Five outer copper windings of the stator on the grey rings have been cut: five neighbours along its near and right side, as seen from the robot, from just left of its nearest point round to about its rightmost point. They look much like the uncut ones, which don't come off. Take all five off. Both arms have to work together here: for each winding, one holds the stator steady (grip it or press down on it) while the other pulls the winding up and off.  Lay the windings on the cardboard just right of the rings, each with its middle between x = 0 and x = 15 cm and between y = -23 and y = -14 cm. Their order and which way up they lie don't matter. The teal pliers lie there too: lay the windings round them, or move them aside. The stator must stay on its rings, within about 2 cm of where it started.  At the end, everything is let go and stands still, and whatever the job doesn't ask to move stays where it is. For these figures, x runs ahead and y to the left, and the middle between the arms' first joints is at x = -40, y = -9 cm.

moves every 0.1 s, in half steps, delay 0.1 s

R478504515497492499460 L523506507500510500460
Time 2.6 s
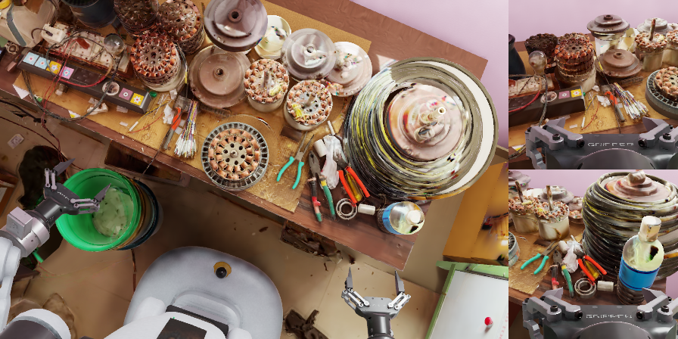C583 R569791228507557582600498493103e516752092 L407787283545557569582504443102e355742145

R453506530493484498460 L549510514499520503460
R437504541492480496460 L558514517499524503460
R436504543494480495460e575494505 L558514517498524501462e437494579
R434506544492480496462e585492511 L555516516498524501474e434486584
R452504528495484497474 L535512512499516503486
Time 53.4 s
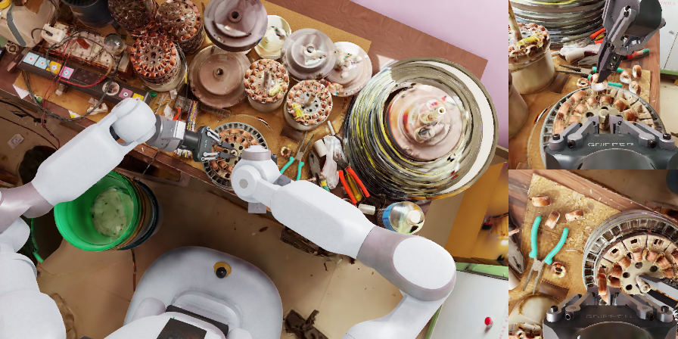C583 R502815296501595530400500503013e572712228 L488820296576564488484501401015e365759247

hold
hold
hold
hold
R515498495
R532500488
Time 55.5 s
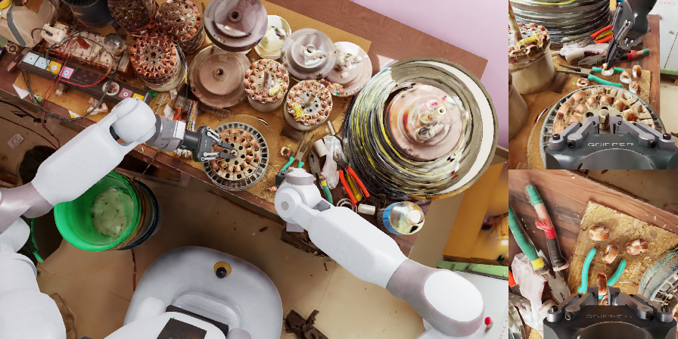C583 R525831287502595531400500507013e585719211 L488820296576564488484501401015e365759247

R501510497
R499512498
R499514498
R499514498
R498510501
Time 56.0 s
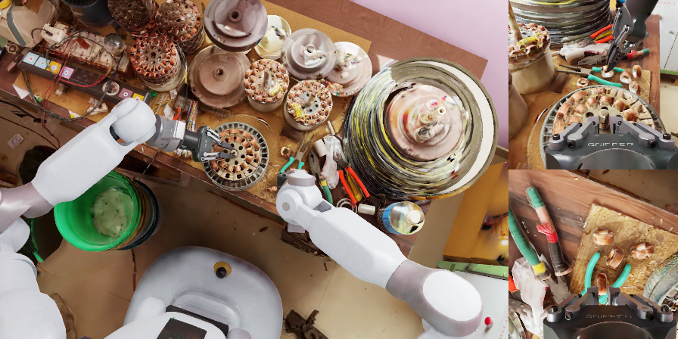C583 R526833286502595531400500507013e585720211 L488820296576564488484501401015e365759247

R498508501500500500514e497512499
R496504501500500500512e497512499
R496502499500500500510
hold
hold
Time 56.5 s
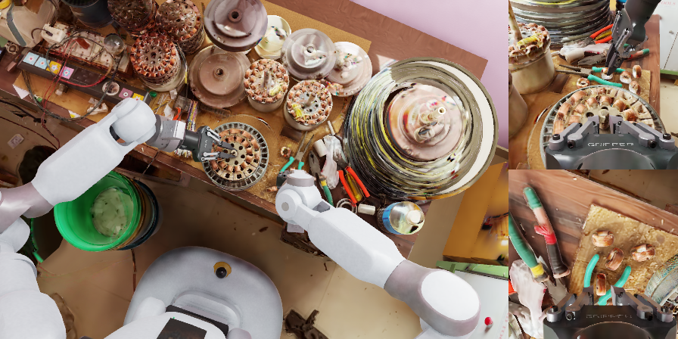C583 R526834286502595531400500507023e585721211 L488820296576564488484501401015e365759247

hold
R498484501 L500500500500500500521
R500466500 L500500500500500500521
R501450502 L492486502500500500518
R501444502 L482472504500500500506
R499440498500500500537 L477460505500500500525
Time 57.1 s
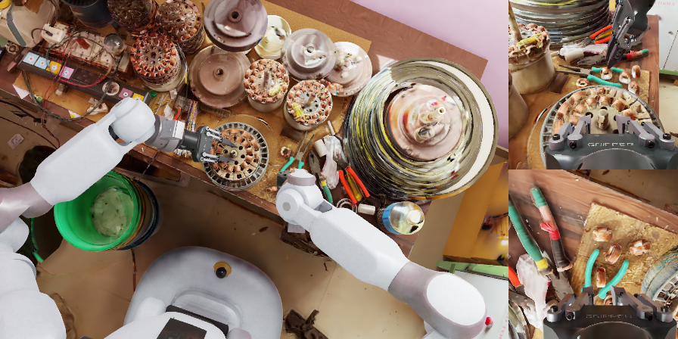C583 R526826286502595531400500508023e586718209 L487817297575565488484501401035e363758247

R501440496500500500537 L478456505500500500525
R504430492503500501527e517480476 L477442505500500500518
R507422487503500501509e522478470 L473430507500500500505
R505434490 L477436507
R503450495 L482450504
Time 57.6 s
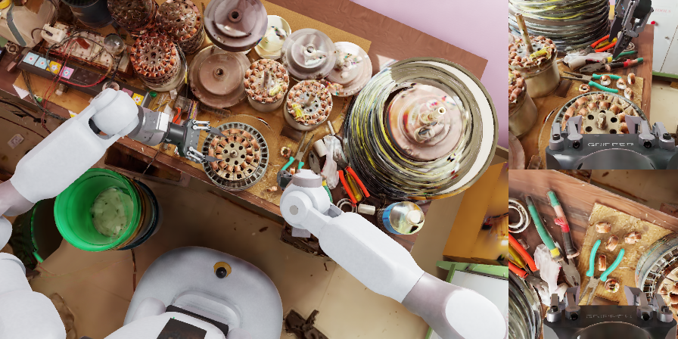C583 R527810284502595531400499508060e590712205 L480804298575565488484500401059e358752248

R501474496 L491474499
R499490498 L498490501
hold
hold
hold
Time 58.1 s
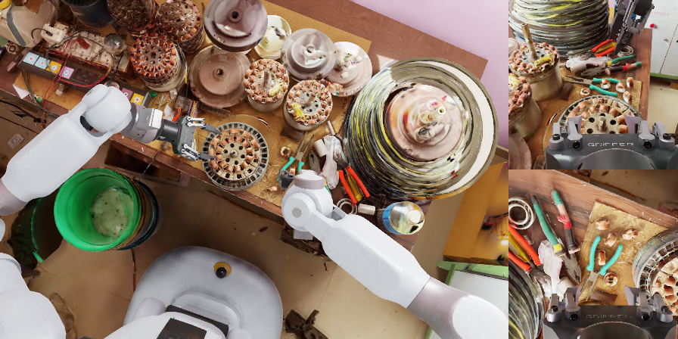C583 R527807283502595532400499508060e591710203 L479801298575565488484500401059e356750248

hold
hold
hold
hold
hold
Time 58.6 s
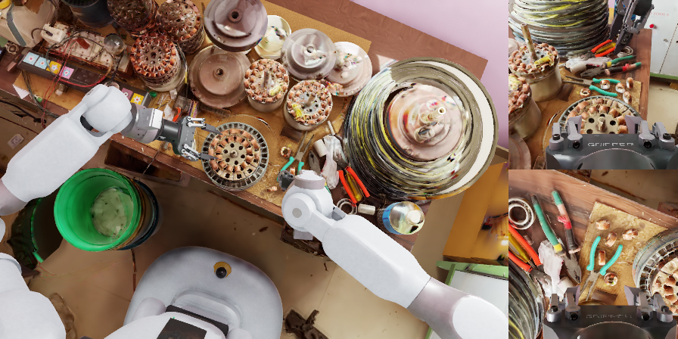C583 R527807283502595532400499508060e591710203 L479800298575565488484500401059e356750248

hold
hold
hold
hold
hold
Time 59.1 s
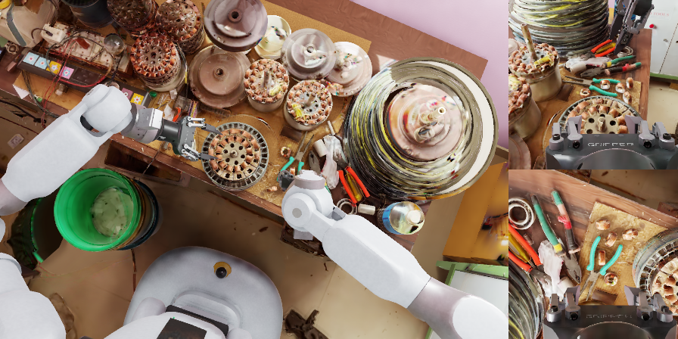C583 R527807283502595532400499508060e591710203 L479800298575565488484500401059e356750248

done
